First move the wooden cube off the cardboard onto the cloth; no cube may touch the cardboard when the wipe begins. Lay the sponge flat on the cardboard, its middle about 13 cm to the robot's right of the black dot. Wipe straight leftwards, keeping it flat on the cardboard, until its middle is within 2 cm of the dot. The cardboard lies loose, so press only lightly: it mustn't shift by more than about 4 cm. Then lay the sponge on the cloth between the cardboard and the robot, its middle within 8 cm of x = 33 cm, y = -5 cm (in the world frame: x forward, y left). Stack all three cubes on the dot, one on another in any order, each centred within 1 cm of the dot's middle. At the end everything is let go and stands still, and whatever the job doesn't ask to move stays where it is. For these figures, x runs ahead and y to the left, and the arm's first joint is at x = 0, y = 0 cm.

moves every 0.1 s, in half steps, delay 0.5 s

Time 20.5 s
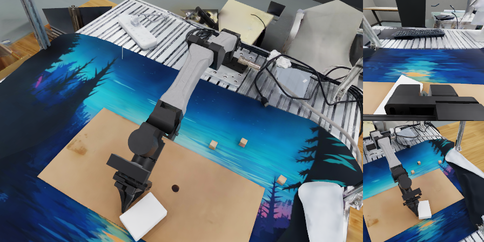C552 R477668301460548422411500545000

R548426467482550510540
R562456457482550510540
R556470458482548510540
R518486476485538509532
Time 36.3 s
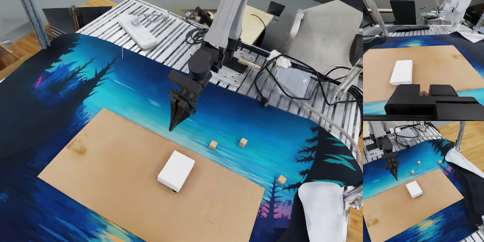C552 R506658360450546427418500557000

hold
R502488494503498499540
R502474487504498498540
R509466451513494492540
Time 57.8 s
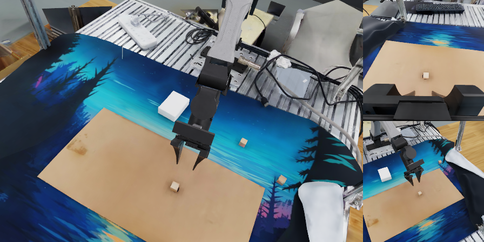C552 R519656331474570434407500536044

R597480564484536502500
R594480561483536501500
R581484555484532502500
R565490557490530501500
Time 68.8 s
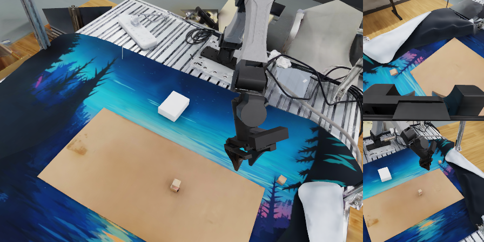C552 R562658331528572437409500460045

R523494498497490498500
R509490497497494498500
R503490495
R503490495
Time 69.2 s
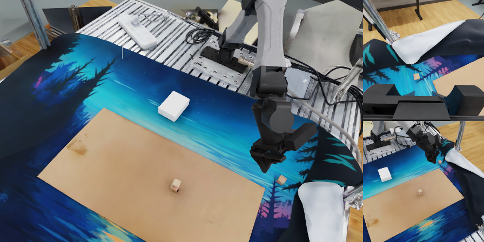C552 R581660333544571446423500437045

R503490495
R503490495
R502490497
R501494498
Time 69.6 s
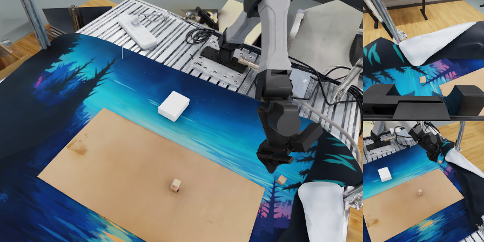C552 R585661333547571448426500433045

hold
hold
hold
R509504489500496500500
R520512480500490500500
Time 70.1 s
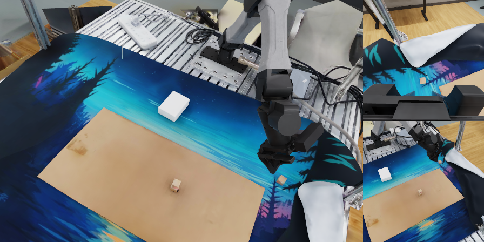C552 R585660333548571448427500432045

R530524472500482500500
R537538476503476502500
R533544490504478501500
R525540498504482501500
R516538505504488501500
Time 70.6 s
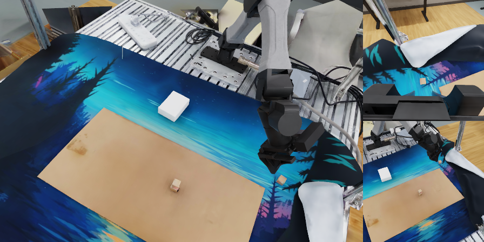C552 R586660332549570448428500431045

R512534503503492502500
R508524503
R508516503
R507508500
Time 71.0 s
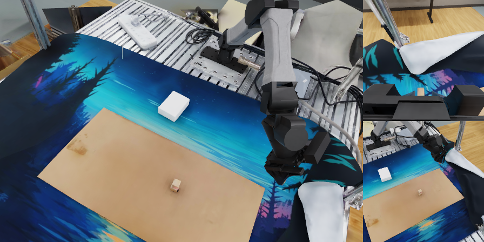C552 R590663326553569452434498425045

R506506499
R504506501
R506508502
R505508503
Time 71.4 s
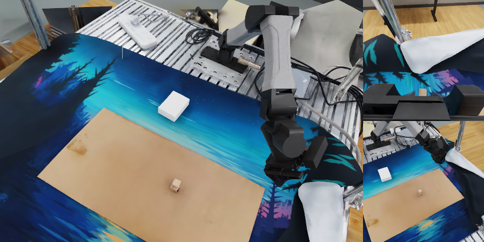C552 R591668327555571456437500422045

R503506502
R502504501
hold
hold
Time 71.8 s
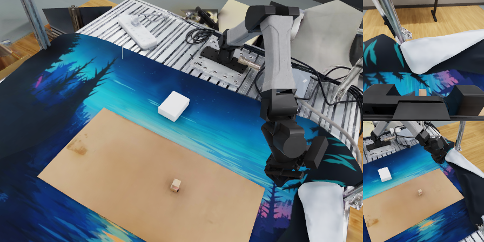C552 R591668326555571455438499422045

hold
R498500499500502500460
R498500499500502500460
R498500499500502500467
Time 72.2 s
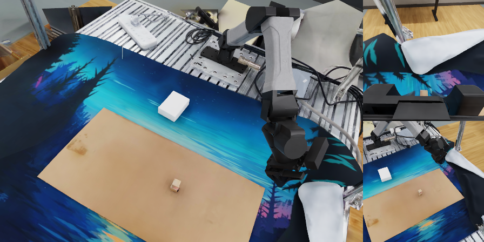C552 R592669327555571456438500421045

R498500499500500500484
R498500499500500500484
R498500499500500500484
R498482499500502500490
R498464499
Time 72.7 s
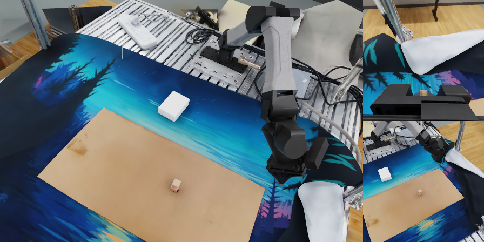C552 R592669327555571456438500421017

R486422500500514500490
R472384503498524499490
R436368503496538499490
R405358500489544498490
R369390503491554499490
R346436516497560501490
R344480527504564501490
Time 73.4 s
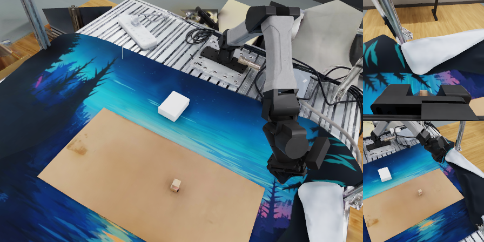C552 R592667327554572457437501423017

R353498528506564499490
R359490525501564498490
R361474519496564499490
R357460514492566502490
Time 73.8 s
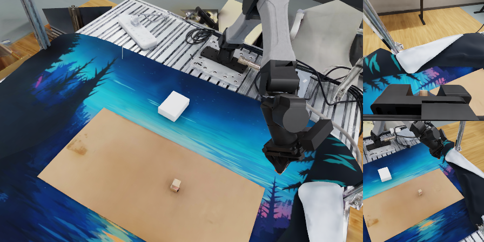C552 R579649326545569443423498437017

R355456510491566503490
R354460504491564503490
R353466502492564502490
R364468478492558502490
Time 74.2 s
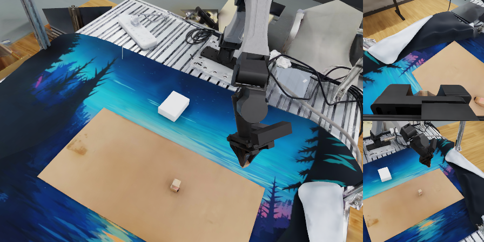C552 R559653331528573438408502460017

R374468451491552503490
R406488424493546503490
R434512418498540499490
R461540446505532496490
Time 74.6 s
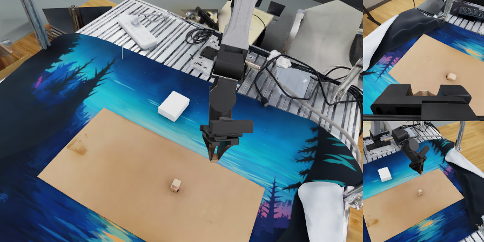C552 R537652333507573432400501491016

R480556472508526496490
R497552501509518497490
R501536506507512497490
R501522506503508499490
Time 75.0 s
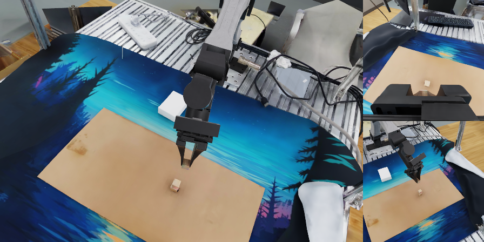C552 R514647323485568428402499520016

R500520507
R500518507
R500516507
R499506504
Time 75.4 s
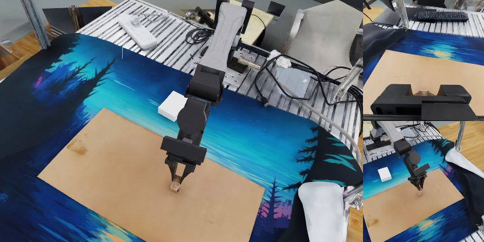C552 R511655317478570432405500531016

R499504502
R501506503
R499506504
R501504503
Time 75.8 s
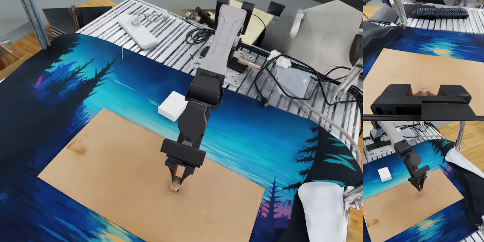C552 R511657317477571433405500533016

hold
hold
hold
hold
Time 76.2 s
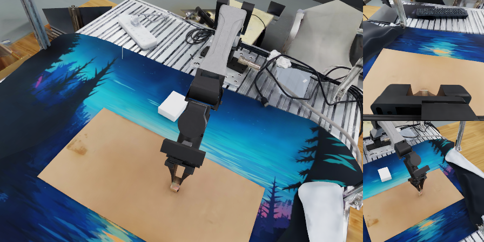C552 R511658317476570433406500533016

hold
hold
hold
hold
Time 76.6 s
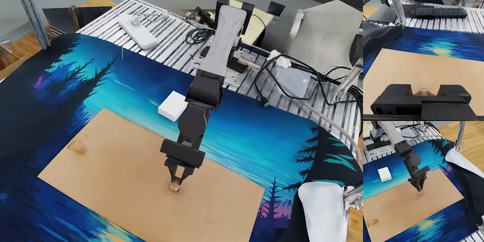C552 R511658317475570433406500534016

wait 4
R501500503501498498530
R501500503501498498530
R501500503501498498529
R500496500500500500508
R498494499
R498494499
R498494499
R503484509
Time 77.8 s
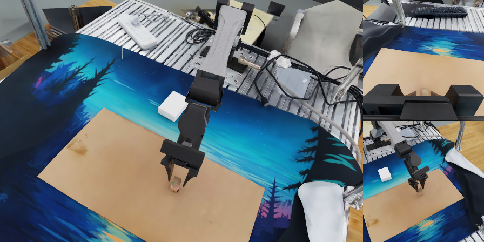C552 R511659318476571434406499534041

R507474522
R516452549
R520424564493500503500
R522406565491500503500
R520402554487500506500
R513424535489500505500
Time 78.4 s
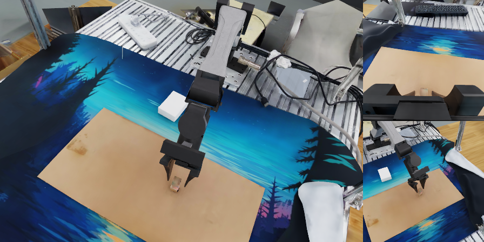C552 R511659318476571434406499534044

R509454527493500503500
R506480513
R503496509
R501496503
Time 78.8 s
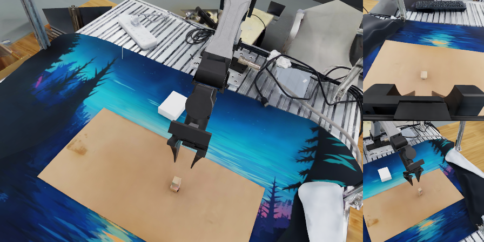C552 R515653331476573436406499534044

R500490500
R500490500
R498490499
R498488499
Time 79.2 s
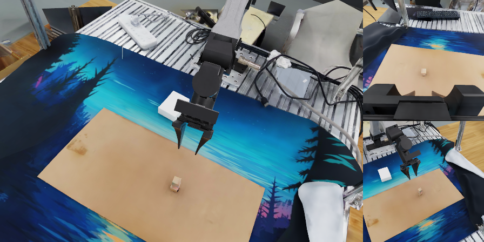C552 R517645335476571434406499534044

R499488497
R499488497
R499492497
hold
hold
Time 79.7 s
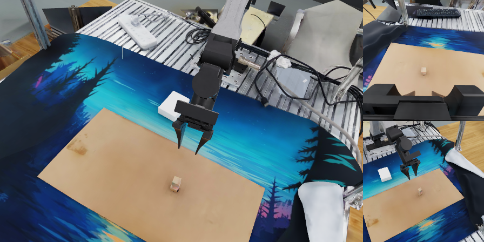C552 R517646336476571434406499534044

hold
hold
hold
hold
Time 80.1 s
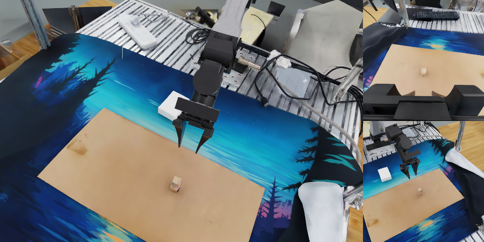C552 R517644335475570433406499534044

hold
hold
hold
hold
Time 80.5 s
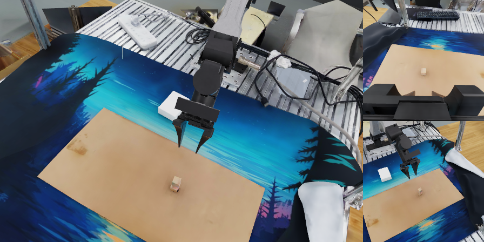C552 R517644335475570433406499534044

hold
hold
hold
hold
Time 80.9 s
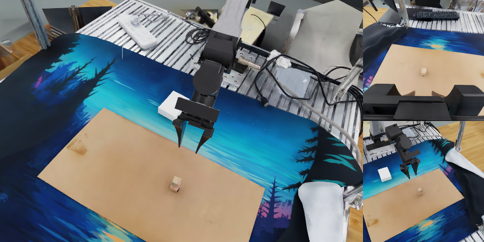C552 R517644335475570433406499534044

done
